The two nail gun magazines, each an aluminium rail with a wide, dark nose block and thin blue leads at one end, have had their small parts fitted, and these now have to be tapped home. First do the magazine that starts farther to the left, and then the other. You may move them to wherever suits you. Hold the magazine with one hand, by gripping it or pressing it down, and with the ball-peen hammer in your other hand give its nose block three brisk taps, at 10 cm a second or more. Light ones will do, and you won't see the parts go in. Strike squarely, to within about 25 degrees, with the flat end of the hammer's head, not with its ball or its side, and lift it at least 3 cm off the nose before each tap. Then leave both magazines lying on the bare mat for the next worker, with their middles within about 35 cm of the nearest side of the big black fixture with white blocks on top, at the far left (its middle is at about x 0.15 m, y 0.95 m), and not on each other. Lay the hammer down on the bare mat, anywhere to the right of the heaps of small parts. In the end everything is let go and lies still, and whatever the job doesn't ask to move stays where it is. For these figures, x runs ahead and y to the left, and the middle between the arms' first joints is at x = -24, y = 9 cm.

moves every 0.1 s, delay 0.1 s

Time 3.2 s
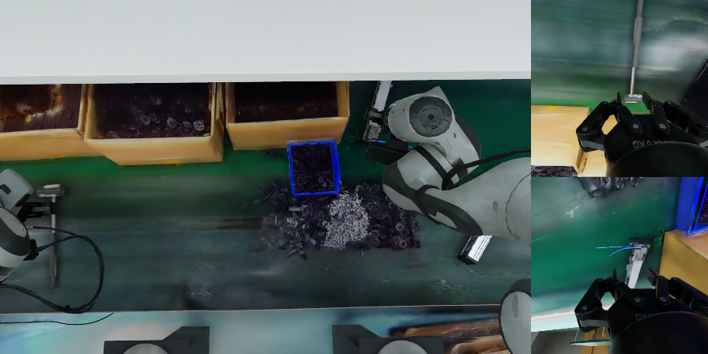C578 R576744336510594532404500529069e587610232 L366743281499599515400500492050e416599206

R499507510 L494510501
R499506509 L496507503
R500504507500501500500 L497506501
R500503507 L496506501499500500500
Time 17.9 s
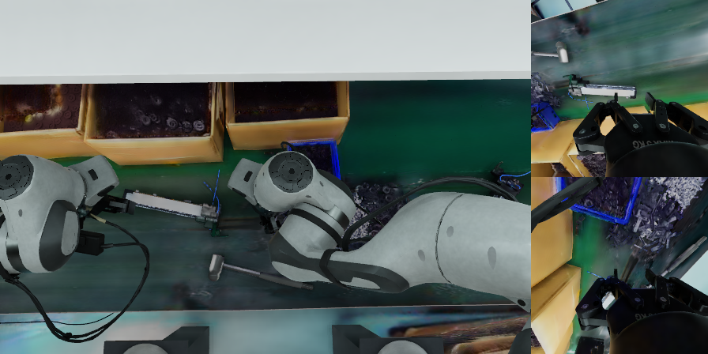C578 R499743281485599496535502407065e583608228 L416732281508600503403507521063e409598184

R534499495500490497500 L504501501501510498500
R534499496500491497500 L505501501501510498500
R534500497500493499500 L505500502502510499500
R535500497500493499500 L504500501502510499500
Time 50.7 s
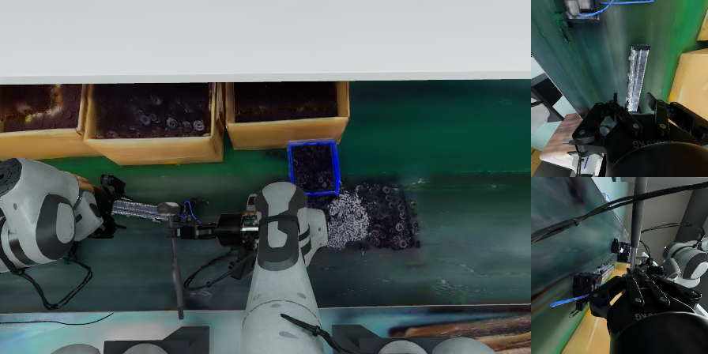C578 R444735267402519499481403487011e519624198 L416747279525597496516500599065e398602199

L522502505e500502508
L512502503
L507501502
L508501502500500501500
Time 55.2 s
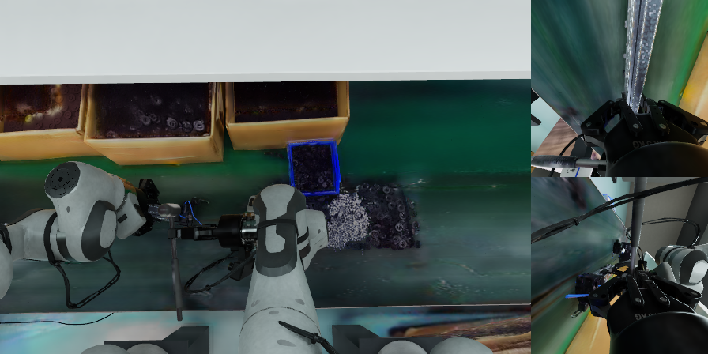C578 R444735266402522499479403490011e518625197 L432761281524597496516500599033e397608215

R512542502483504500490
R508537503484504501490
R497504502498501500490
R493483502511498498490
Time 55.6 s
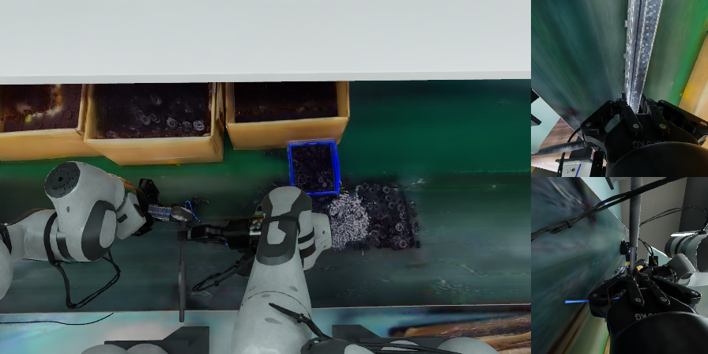C578 R447747266402520499480402509011e515630200 L432761281524597496516500599033e397608215

R490469502517497498490
R490463499517496500490e511481476
R502497499502500499490e497501490
R507526498487503499490
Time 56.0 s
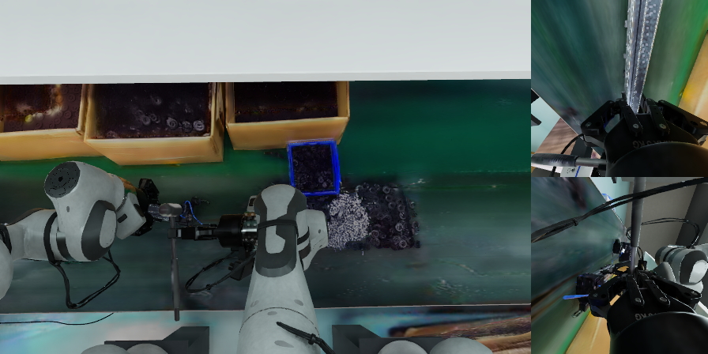C578 R444735266402522499479403491011e516627197 L431761281524597496516500599033e397608215

R509542501483504500490
R507536504484504502490
R501518503491502501490
R498497502504500498490
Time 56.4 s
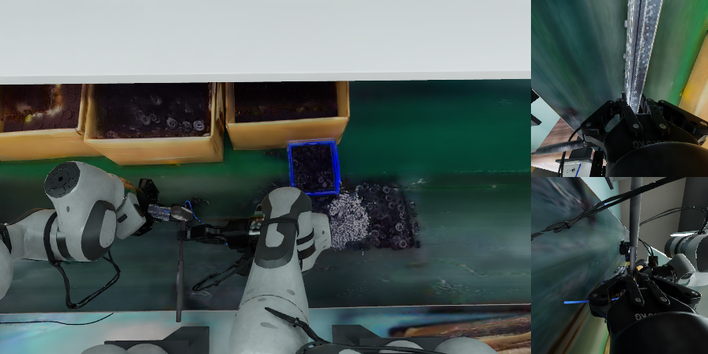C578 R447746266402518499482402512011e513632199 L431761281524597496516500599033e397608215

R494484502514498496490
R491469502517497497490
R491464499516496499490
R498482499509499499490
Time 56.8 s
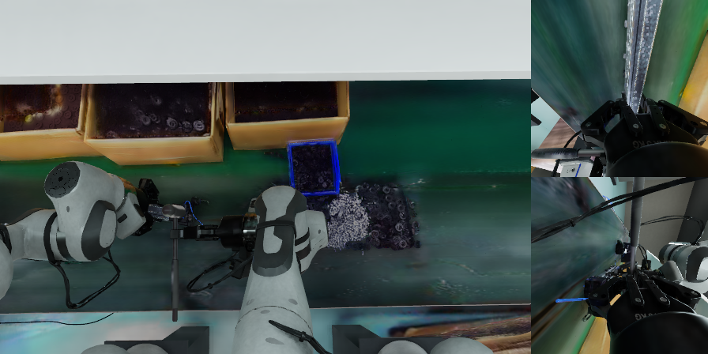C578 R444738266402521499479403492011e515628196 L431761281524597496516500599033e397608215

R500496499
R502505499
R499501501
R498500502
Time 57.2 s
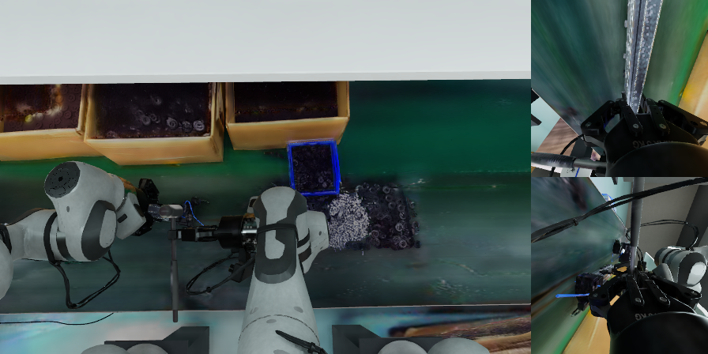C578 R444735266402522499479403487011e518625194 L431761281524597496516500599033e397608215

hold
hold
hold
hold
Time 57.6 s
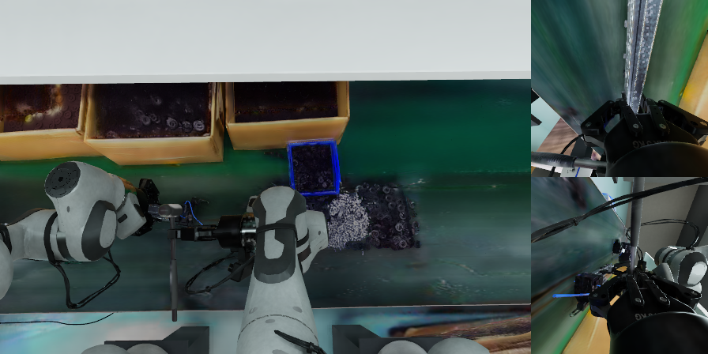C578 R444735266402522500479403487011e518624194 L432761281524597496516500599033e397608215

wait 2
R514500501500500496490
R529499501500501493490
R538496501500501492490
R536494499500501493490
R534498500500501492490
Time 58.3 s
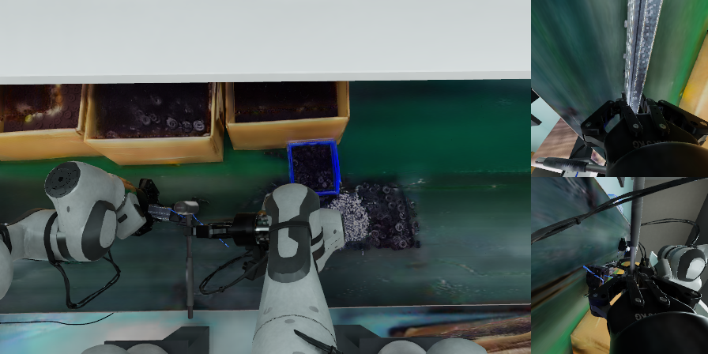C578 R457735268405532502468406487011e523619193 L432761281524597496516500599033e397607215

R534497499500501492490
R534496499499501492490e515486490 L489491498
R535496500499501492490e514487490 L479482495
R534498500500501492490 L472476492
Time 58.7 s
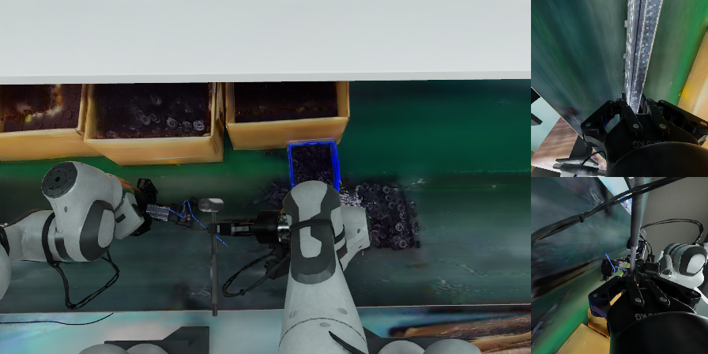C578 R471734269410543504457410488011e530613191 L427757280524597496515500599033e398606211

R534498499500501492490 L477477492
R535496500500501492490 L480477494500499499490
R535496500500500492490 L477477493e496495466
R534497500500500492490 L476478490
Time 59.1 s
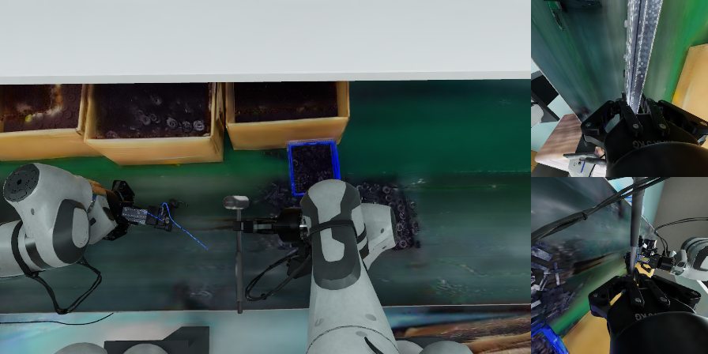C578 R485734271416553506447416488011e535609188 L417749277524597496514500599033e400602198

R534498500500501492490 L477480490
R534498500500501492490 L476483487500498500490
R534499500500500491490 L476487484
R535499502500499491490 L477491480500498500490
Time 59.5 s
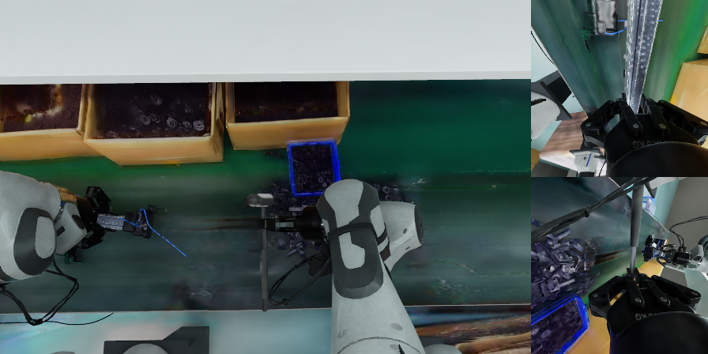C578 R499733272423563508437423489011e538607184 L407742271524597496512501599033e396602184

R534499502500499491490 L477494479
R534500501500499492490 L477496478501498500490
R535500502501499491490 L478497479501498500490
R535501502501499491490 L478498478501497500490
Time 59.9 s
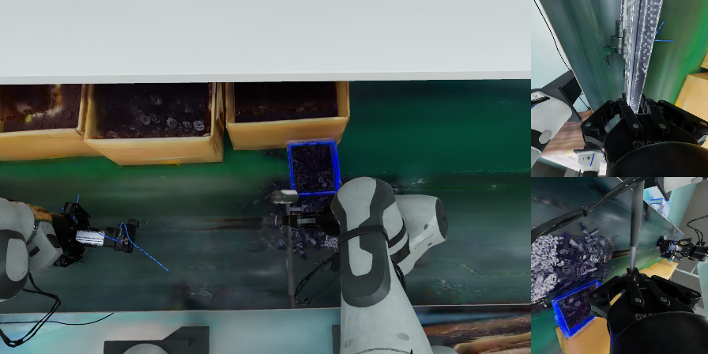C578 R514734274431572508428432487011e536609180 L397741262524597498509500600033e395604172

R534501502501498491490 L477498478
R534502502501498491490 L477498477500498500490
R535501504501498491490 L478499477
R535502504502497490490 L479502477500498500490
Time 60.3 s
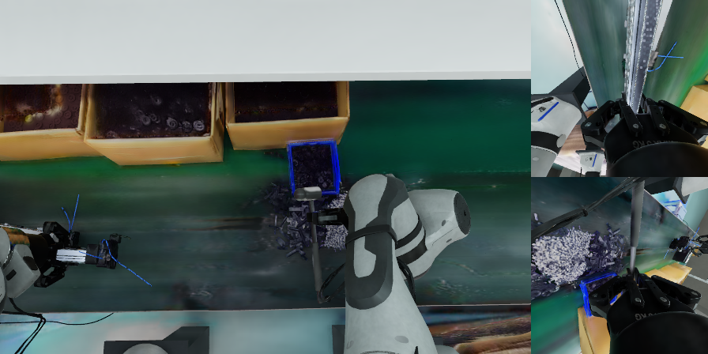C578 R528735276441580509420443484011e533611180 L387741251524597498505501600033e396606162

R535503504502496490490e498501506 L480505477e501507478
R535503505502496490490e499500509 L483510476e500507482
R535503506502496490490 L485512476501499500490
R535504507502496490490 L488517477
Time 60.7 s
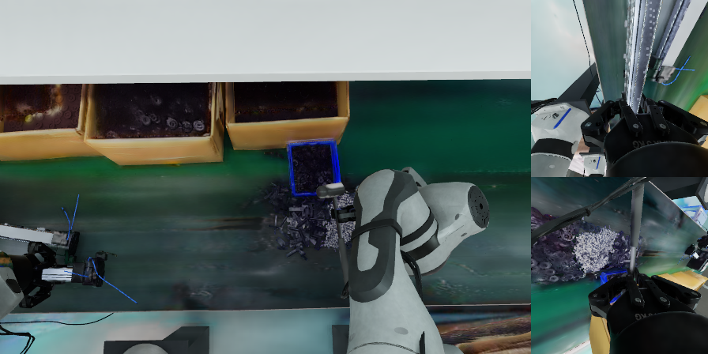C578 R542736278453588509413456478011e531612182 L380745241525597499503501600033e396607157

R534505506502495490490 L489521479
R534506506502494490490 L493527486
R535506506502495490490 L495530493
R535507506501496490490 L498523499
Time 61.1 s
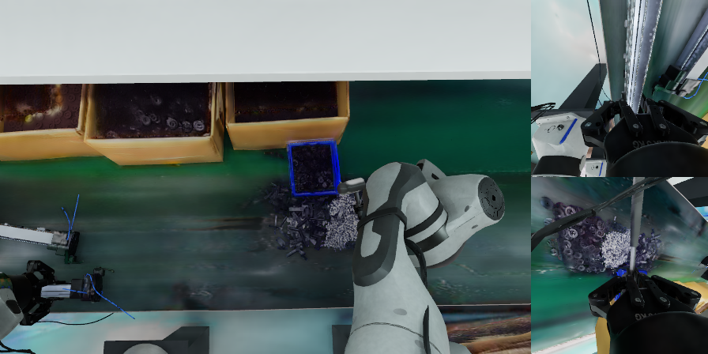C578 R556738281465593509410469470011e530613187 L378756234524597499502500600033e395607160

R534507505501495491490 L499513501e487503512
R534507505501495492490e504499520 L499506501e490506498
R535507504501496493490 L498505500
R534507503500496493490 L499504501
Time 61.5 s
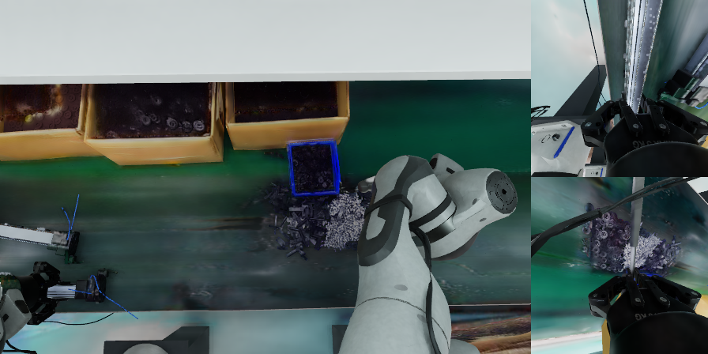C578 R570741283476597510409481464011e529614194 L377760233524597499502500600033e391607166

R534507504500496493490 L499503502
R534508504499496494490 L499501501500500500528
R534509503499496494490 L499500501500500500528
R535508503499497495490 L499500501500500500528
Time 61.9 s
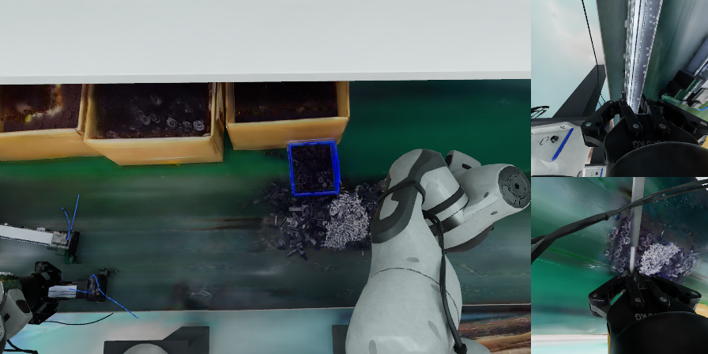C578 R584744285484598508409488459011e531614203 L377760234524597499503500600040e390607166

R534508503500497495490 L500500500500500500520
R529507502500497496490 L497485500500500500511
R525507502499498497490 L493471501e517503464
R522505502499498497490 L491463499e520507454
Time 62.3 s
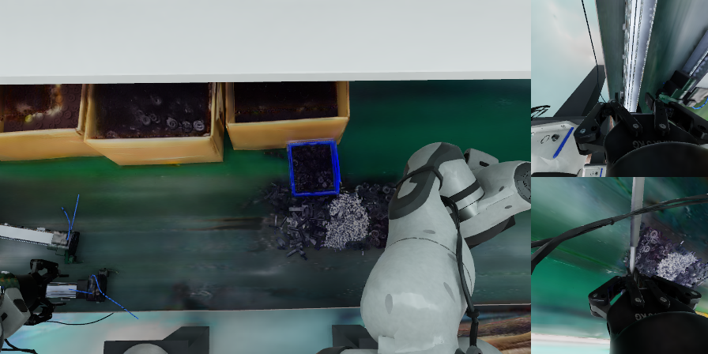C578 R596747286489599507410493457011e534615213 L376755234523597499503500600061e393608161

R523506502499498497490 L492464500
R524506500499498497490e510501517 L493465500
R523506500499498497490e510502517 L493466500
R528507501499498497490 L496480500
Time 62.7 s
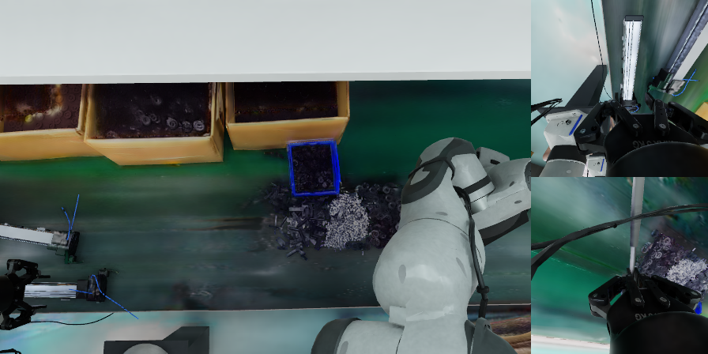C578 R606750287493600506411497455011e537617220 L372741234524597499503500600061e399611148

R531508501498497497490 L500494499
R535511500497498497490 L503502501
R534513502498498497490 L501501501
R524521501499498498490 Le497503497
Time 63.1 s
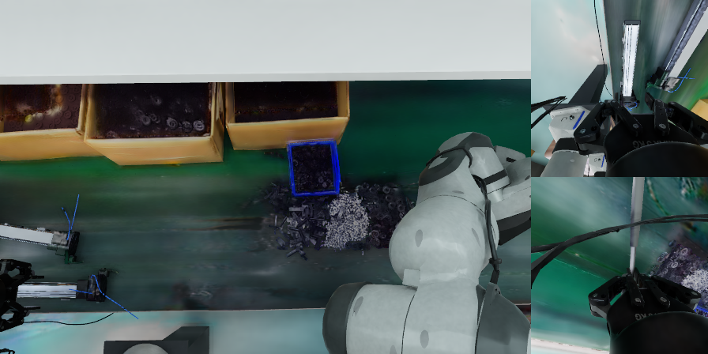C578 R618754287497600503412499452011e541621230 L372739234524597499503500600061e401612144

R519527501499499498490 Le496504496
R509523500
R504514501
R499506502
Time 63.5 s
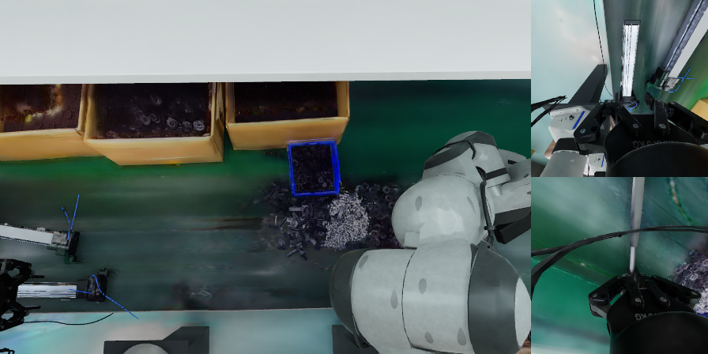C578 R623762287498600502412499452011e544626238 L372739234524597500502500600061e400613144

R501505500
R502503499500499499534
R503501500500499499534
R502500499500500499533
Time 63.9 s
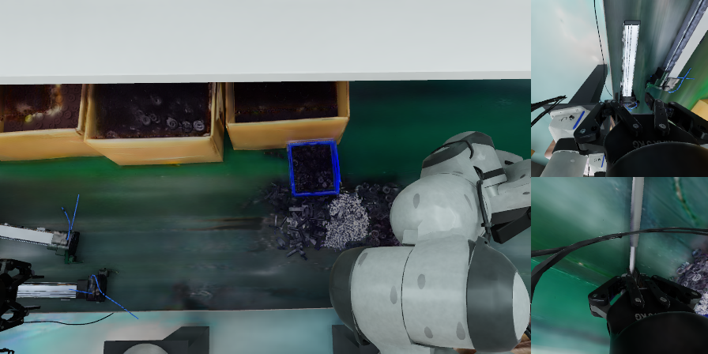C578 R623764288498600503413500452016e544626239 L372739234524597499503500600061e400613144

R501501498500500500524
R501486498500500500515
R501472497499499500506 Le496505495
R498464497 Le496505495
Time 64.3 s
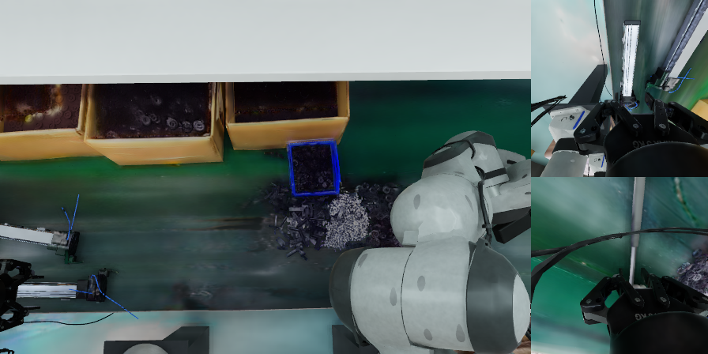C578 R624759288499600503413500451045e544625237 L372740234524597499503500600061e400613143

R498478496
R500485496
R500486497
R500482498
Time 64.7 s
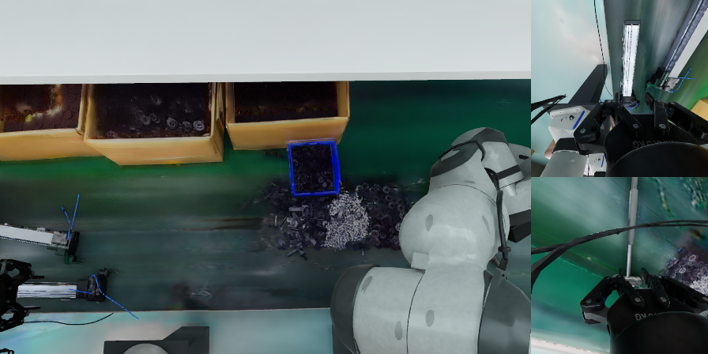C578 R624750288498600503413500451045e543620231 L372740234524597499503500600061e399614142

R499486497
R500490496
R499492497
R499493498
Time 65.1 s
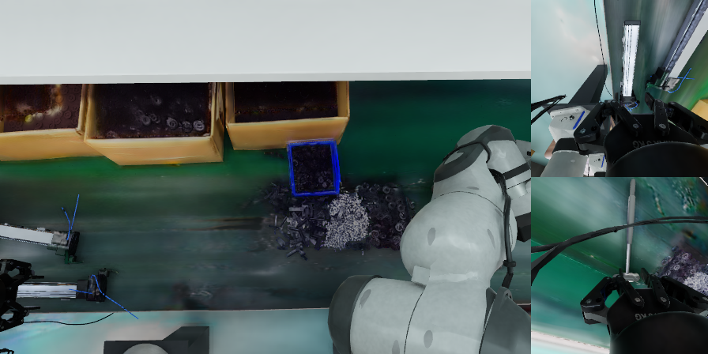C578 R623745287498600503413500451045e541618228 L372739234524597499503500600061e399614142

R500493498 Le496505496
R500492498 Le496505495
R499493498
R499496498
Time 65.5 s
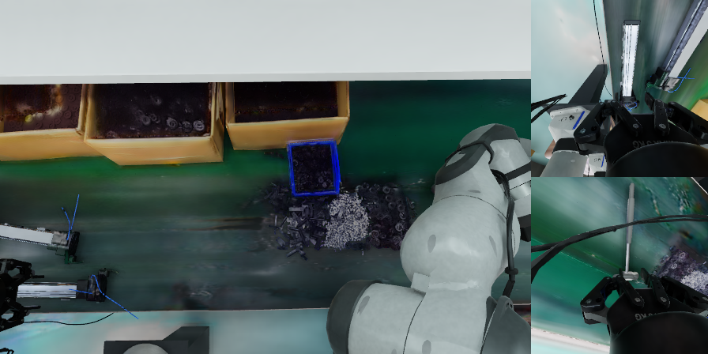C578 R623742287498600503413500451045e541618226 L372739234524597500503500600061e399615141

R499499498
R500500498
hold
hold
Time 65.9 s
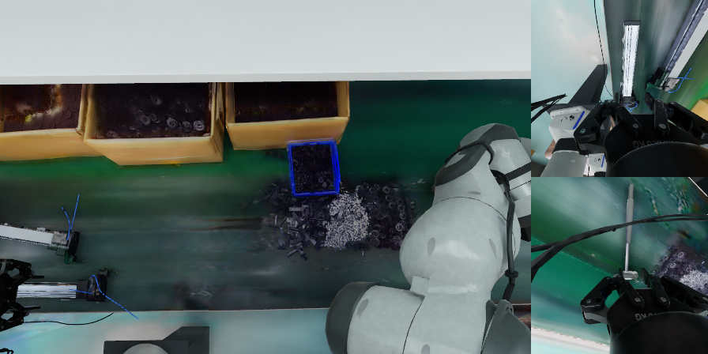C578 R623742287498600503413500451045e541618225 L372739234524597499503500600061e399615141

hold
hold
hold
hold
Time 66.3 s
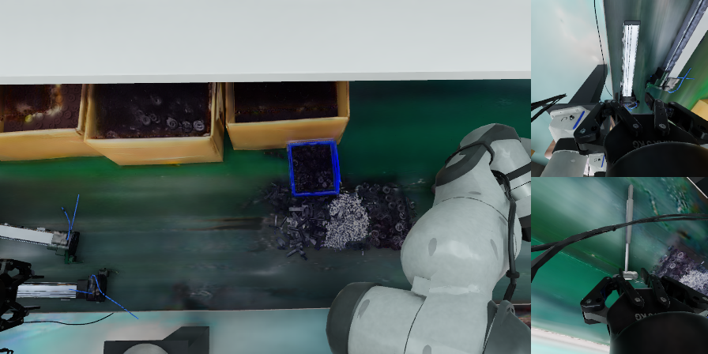C578 R623742287498600502413500451045e541617225 L372739234524597499503500600061e398615141

hold
hold
hold
hold
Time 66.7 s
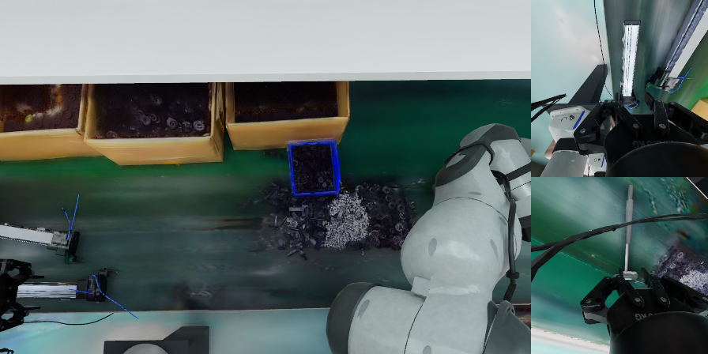C578 R623742287498600502413500451045e541617225 L372739234524597499503500600061e398615141

hold
hold
hold
hold
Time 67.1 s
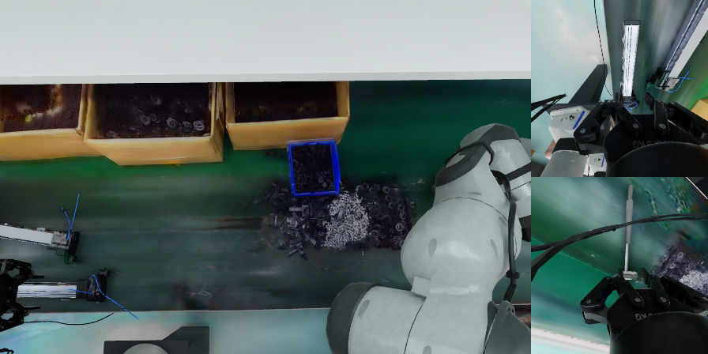C578 R623742287498600502413500451045e541617225 L372739234524597499503500600061e398615141

hold
hold
hold
hold
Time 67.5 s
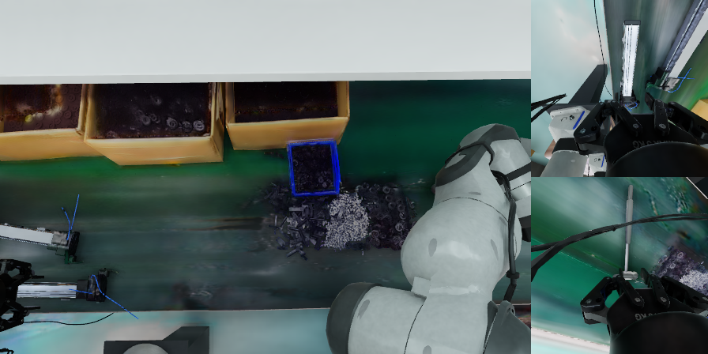C578 R623742287498600502413500451045e541617225 L372739234524597499503500600061e398615141

done
